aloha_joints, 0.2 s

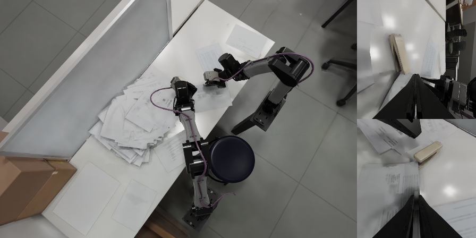R joints -2 99 33 10 -31 -40, 340 -234 35, 49 50 -71, 73 -68 3, 8. L joints -43 136 99 -6 21 -52, 405 -151 84, 25 -73 -63, -11 -67 73, 0. Camera 204 217 1166, 13 -17 -98, -80 -60 0
[-0.755, 2.367, 1.729, -0.104, 0.371, -0.915, 0.00, -0.029, 1.727, 0.579, 0.166, -0.537, -0.697, 0.09]

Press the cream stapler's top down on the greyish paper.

[-0.765, 2.398, 1.753, -0.087, 0.337, -0.947, 0.00, -0.027, 1.771, 0.597, 0.174, -0.531, -0.686, 0.00]
